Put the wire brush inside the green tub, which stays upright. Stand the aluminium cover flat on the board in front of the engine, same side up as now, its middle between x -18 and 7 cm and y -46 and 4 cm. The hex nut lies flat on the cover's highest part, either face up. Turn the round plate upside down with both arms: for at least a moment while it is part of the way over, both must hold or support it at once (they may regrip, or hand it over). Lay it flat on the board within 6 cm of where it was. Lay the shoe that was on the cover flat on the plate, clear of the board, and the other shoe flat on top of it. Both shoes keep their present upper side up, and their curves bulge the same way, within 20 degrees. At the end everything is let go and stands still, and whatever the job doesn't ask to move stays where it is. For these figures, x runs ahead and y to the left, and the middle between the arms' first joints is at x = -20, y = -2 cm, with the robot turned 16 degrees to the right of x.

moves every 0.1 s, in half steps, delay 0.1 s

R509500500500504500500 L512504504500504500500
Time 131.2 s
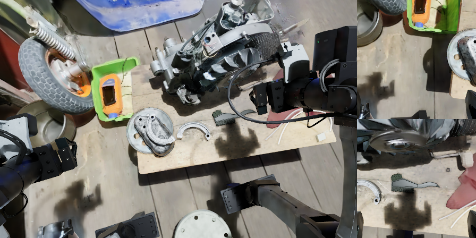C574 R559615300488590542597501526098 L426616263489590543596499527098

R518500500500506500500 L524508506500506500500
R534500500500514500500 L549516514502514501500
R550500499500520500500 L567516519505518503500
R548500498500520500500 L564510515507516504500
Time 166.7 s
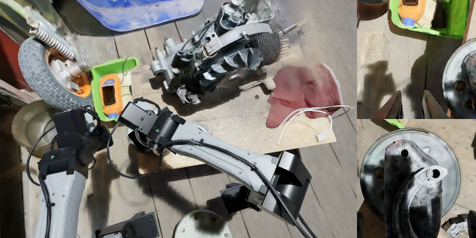C574 R479659287478594527579501562098 L436658282487591540594498535021

R493520487495496497500 L504504475
R493520487495496497500 L504504475
R492520489495496497500 L504504475
R494518490 L502500483
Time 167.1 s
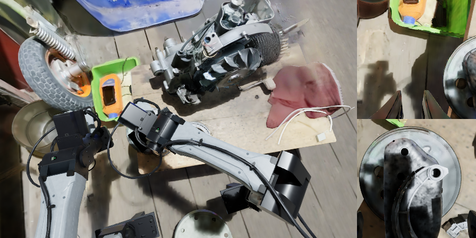C574 R479660287479594527579500562098 L436659280487591539594499535021

R497510494 L500500491
R497504496 L498502495
L500502496
hold
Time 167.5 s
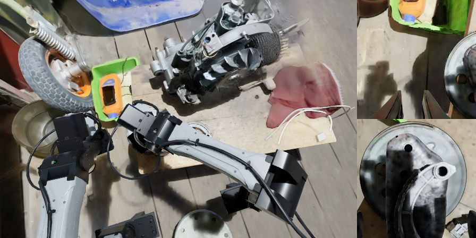C574 R478662286479594525578501563098 L436659279487591539594499533021

hold
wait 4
R505510498
R509520496
R513526493
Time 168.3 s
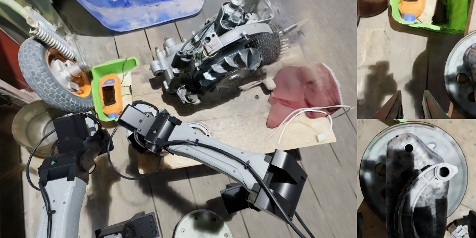C574 R478663286479595525578501563098 L436659278487591539594499533021

R512522495
R508518497501498503500
R504516500
R502514501
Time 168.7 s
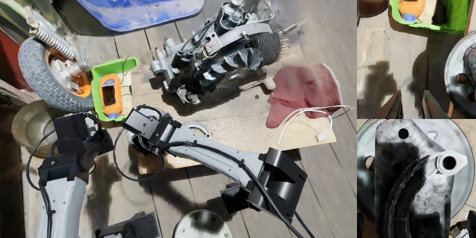C574 R480670285480595524577500563098 L436659278487591539594499533021

R501514503
R500516504
R498516504
R500518504
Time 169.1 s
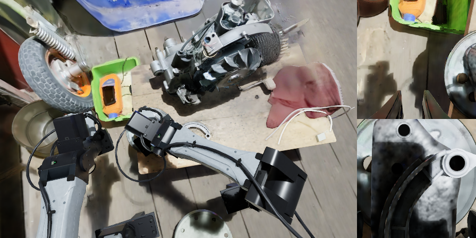C574 R479673285478594525577501564098 L436659278487591539594499533021

R500518504
R497514505
R496514507
R495512506
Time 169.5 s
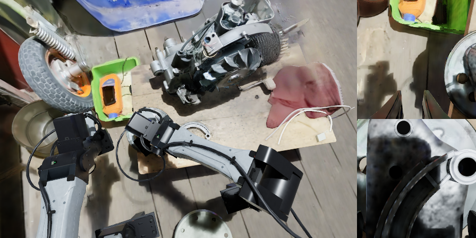C574 R479676285478594525577501564098 L436659278487591539594499533021

R497508505
R500502504
R500498504
R500498504
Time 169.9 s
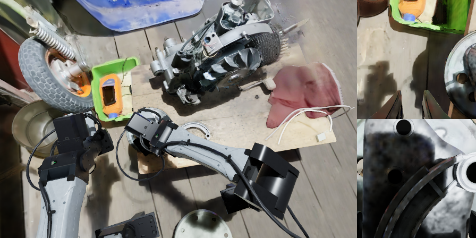C574 R478677285479595524577501564098 L436659278487591539594499533021

R500498504
R500498504
R501498503
hold
R499498502500500500460
R499498502500500500460
R499498502500500500460
R498498499500500500460
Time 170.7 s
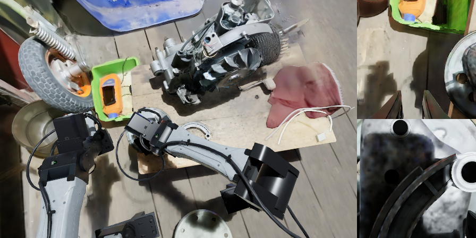C574 R478677285479595525577501564093 L436659278487591539594499533021

R498498499500500500460
R497486501
R496472503
R494452503
R486434509
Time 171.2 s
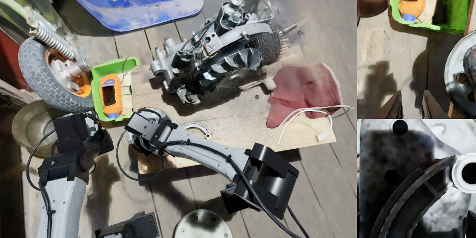C574 R479677284481595523577500564093 L436659278487591539594499533021

R479426514504500509490
R475424518509500514490
R478438516510500512490
R485448512508502511490
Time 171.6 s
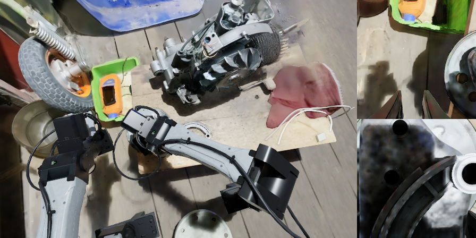C574 R479673284482596521577500564093 L436659278487591539594499533021

R485452512508502511490
R485454512508502511490
R484454514508502511490
R484454514508502511490
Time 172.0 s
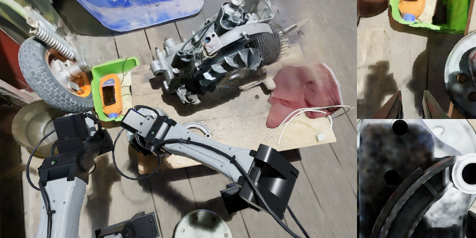C574 R479672284482596521576500564093 L436659278487591539594499533021

R486460510508502511490
R494470508505502507490
R497476505504500505490
R497480505504500505490
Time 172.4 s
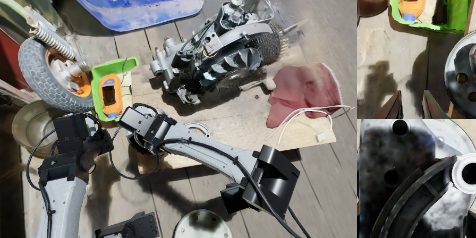C574 R477668285479595522576502564093 L436659278487591539594499533021

R500486504
R501494503
hold
R502502501
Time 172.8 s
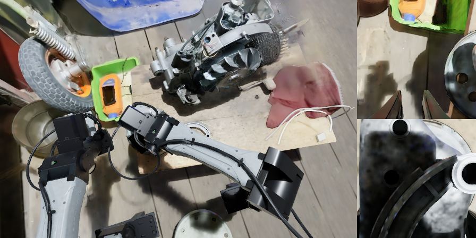C574 R476666285477595523576502564093 L436659278487591539594499533021

R502502501
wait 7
R513504498
R523504494
R551506484501502498490
